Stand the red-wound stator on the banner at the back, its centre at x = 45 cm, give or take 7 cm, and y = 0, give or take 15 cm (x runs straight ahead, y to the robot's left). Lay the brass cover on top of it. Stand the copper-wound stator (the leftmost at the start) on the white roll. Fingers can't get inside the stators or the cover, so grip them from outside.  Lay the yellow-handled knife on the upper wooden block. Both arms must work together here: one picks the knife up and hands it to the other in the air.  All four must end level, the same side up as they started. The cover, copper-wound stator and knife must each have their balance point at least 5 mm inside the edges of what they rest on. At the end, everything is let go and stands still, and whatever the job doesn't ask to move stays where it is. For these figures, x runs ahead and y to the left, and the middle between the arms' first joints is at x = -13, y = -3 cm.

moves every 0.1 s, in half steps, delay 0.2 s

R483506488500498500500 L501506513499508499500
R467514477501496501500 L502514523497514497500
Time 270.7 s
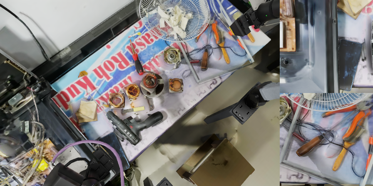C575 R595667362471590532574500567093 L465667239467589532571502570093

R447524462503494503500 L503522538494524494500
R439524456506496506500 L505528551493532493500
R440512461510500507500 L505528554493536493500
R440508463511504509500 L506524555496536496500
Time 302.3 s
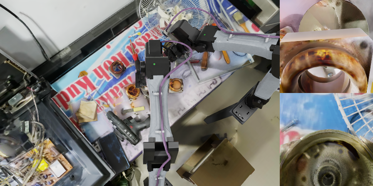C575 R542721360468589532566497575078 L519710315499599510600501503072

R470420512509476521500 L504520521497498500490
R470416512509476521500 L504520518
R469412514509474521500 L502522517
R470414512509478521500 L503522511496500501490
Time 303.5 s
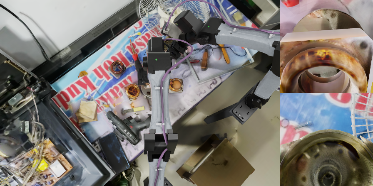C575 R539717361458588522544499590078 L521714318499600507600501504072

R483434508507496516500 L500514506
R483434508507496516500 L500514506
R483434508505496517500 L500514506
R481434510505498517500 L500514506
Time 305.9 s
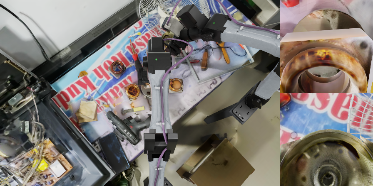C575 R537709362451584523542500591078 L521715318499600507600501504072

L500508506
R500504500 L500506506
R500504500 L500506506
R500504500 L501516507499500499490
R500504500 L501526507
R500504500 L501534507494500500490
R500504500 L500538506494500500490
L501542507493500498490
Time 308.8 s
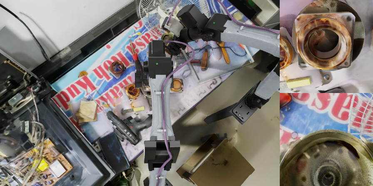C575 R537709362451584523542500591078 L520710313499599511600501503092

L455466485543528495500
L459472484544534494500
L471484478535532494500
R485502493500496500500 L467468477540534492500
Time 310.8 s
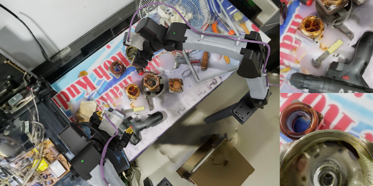C575 R498708346444582511518499598078 L487689272537569562586500449092

R451520458499486496500 L509478469522524479500
R461530465497488494500 L512478478519518482500
R471534473499492493500 L513480485516514482500
R468530478499492496500 L509482489515510480500
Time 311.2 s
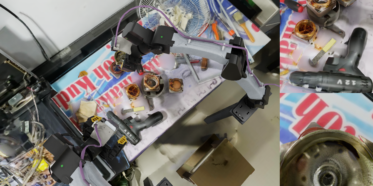C575 R488709341443582507511499599078 L485687266547563562579500439092

R478526477499494496500 L506486492512506480500
R485526476499494496500 L507490496509504483500
R486524477499496496500 L507490499509502483500
R483522480 L506488500507500485500
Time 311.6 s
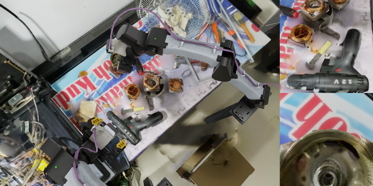C575 R483713341444583505509500600078 L485686264552560561576501435092

R483524480 L504490501506498483500
R489524480 L503490503506498483500
R489522480 L503490503506498483500
R486520480 L503492503506498483500
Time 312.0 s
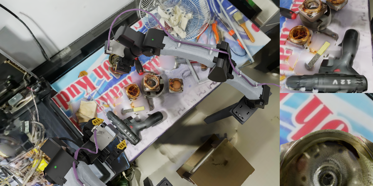C575 R481715341444583505509500600078 L485686264552560561575502434092

R488518481 L504492501506498483500
R492518480 L504492501506498483500
R496516479 L504492501506498483500
R496512479 L504492501506498483500
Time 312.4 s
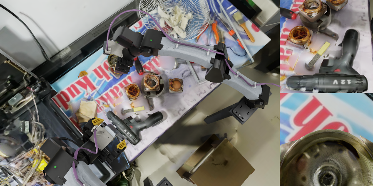C575 R480717342444583505509500600078 L485686264552560561575502434092

R496510479 L504492501506498483500
R496510479 L503492503506498486500
R496510479 L503492503504498490500
R496510479 L503494503503498494500
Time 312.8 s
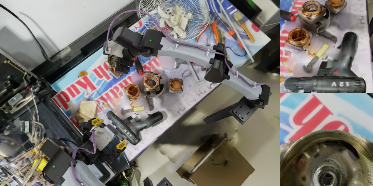C575 R480717342445583505509500600078 L486686264555557562575499434092

R496510479 L501496501
R496510479
R496510479
R496510479
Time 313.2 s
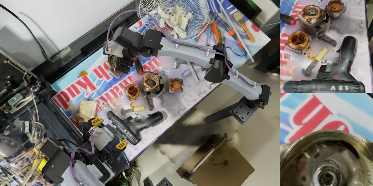C575 R480717342445583505509500600078 L486685264556555563575498434092

R496510479
R496510482
R497510486
R499510487
R497510489
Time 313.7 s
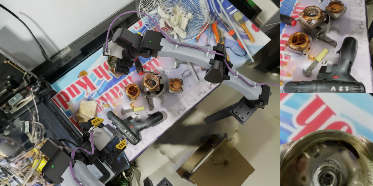C575 R480717341445583505508500600078 L486685264556554563576498435092

R497510489
R497510489
R497510489
R497510489
R497510489
R497508489
R497504491
R499500496
hold
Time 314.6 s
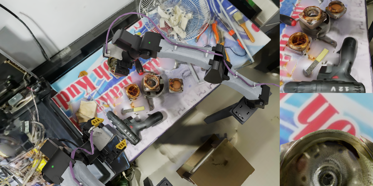C575 R480718339445584504507500600078 L486685264556554563576498435092

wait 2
R497508497
R497516497
R496526496
R493534496
R489526497
R484516498503498506500
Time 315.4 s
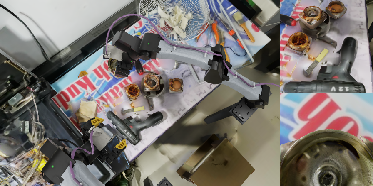C575 R480721339447585503507500600078 L486685264556554563576498435092

R486510500503500506500
R489510500
R490512501501500504515
R493512501501500504515
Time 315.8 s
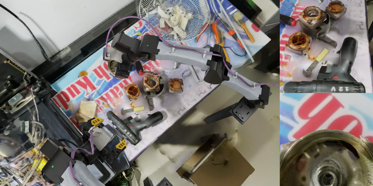C575 R480723338447585503507500600078 L486685264556554563576498435092

R493514501500500503510
R497512500
R496504501
R496504501
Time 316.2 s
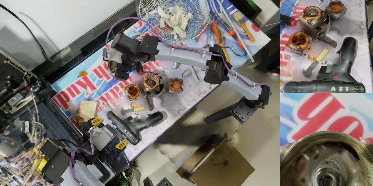C575 R479724338446584503506500600093 L486685264556554563576498435092

R506488500
R514470500
R525448501
R531410501503500506500
R537380501504500510500
R542370501503500509500
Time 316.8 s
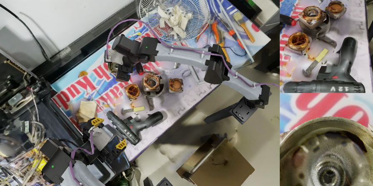C575 R481727338449586502506501600093 L486685264556554563576498435092

R553396477501494499460
R560430453500490489460
R565466432500486480460
R565484412501482475479
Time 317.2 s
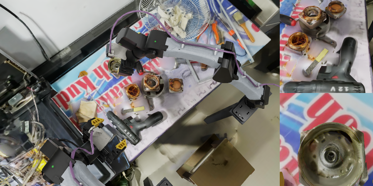C575 R484712337445584503506500600073 L486685264556554563576498435092

R563490406502480473490
R563488412503480475500
R567486422505482473500
R568480426506482475500
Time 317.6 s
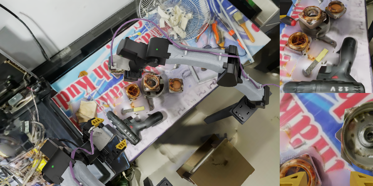C575 R490711325454589498497501600033 L486685264556554563576498435092

R568480426508484476500
R565476426509484478500
R561474436510486479500
R561488445512486480500
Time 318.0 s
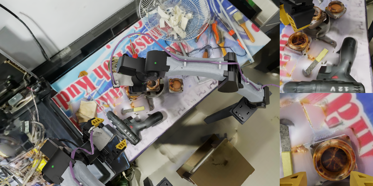C575 R496714310466594492486503599033 L486685264556554563576498435092

R556498457512488483500
R549504476512492486500
R543512490512496489500
R534512501510498493500
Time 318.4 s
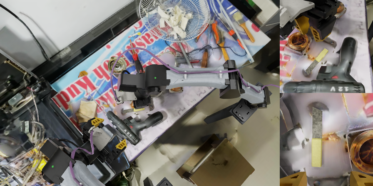C575 R501716297476597491477503597033 L486685264556554563576498435092

R530510505509500497500
R515496507508500503500
R507486507507500507500
R501482507507500510500
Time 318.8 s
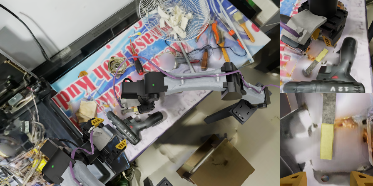C575 R508724294486599492475504597033 L486685264556554563576498435092

R505486509507500507500
R507488507507502507500
R507484507507500507500
R507486507507500507500
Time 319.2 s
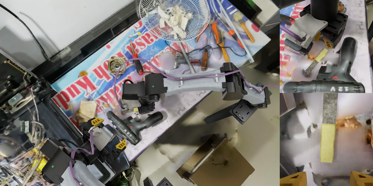C575 R508727294486599492475504597033 L486685264556554563576498435092

R505484509507500507500
R505480509507502507500
R505476509507502507500
R505472509507502507500
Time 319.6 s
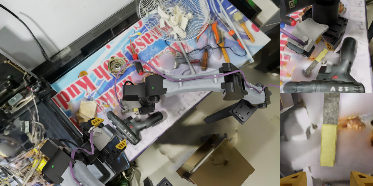C575 R508729293486599492474504597033 L486685264556554563576498435092

R505470509507502507500
R505470509507502507500
R508470509506502506500
R508470509506502506500
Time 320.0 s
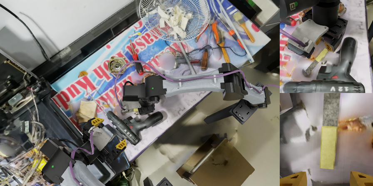C575 R508730293485599492474504597033 L486685264556554563576498435092

R508470509506502506500
R510470510506502506500
R508470509507502504500
R508470509507502504500
R508470509506502506500
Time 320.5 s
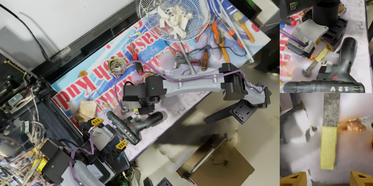C575 R508730293485599492474503597033 L486685264556554563576498435092

R508470509506502506500
R507470510506502506500
R507470510507502504500
R508470509507502504500
R507468510506502506500
R507470510506502506500
R507468510506502506500
R508470509507502504500
R508470509507502504500
R508470509506502506500
R507470510506502506500
R507470510507502504500
R507470510507502504500
R508470509506502506500
R508476509506502506500
R507482507507500504500
R507482507507500504500
R504484507506500506500
R506490506507500504500
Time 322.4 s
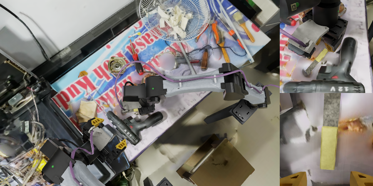C575 R508730293485599492474503597033 L486685264556554563576498435092

R507492507507500504500
R507494507506500503500
R507498507506500503500
R507496507506500503500
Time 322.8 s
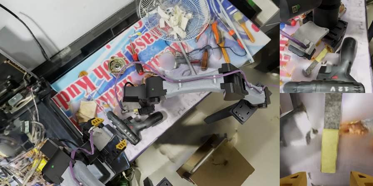C575 R507731293484598492474503596033 L486685264556554563576498435092

R508502506506500503500
R508504506506500503500
R508500506506500503500
R506498506506500503500
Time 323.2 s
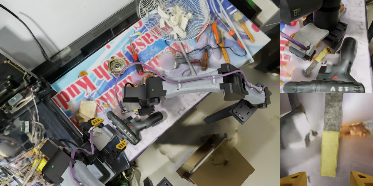C575 R507733293484598492474503596033 L486685264556554563576498435092

R504498507506500503500
R506504506507500502500
R508508506507500502500
R511512506506500500500
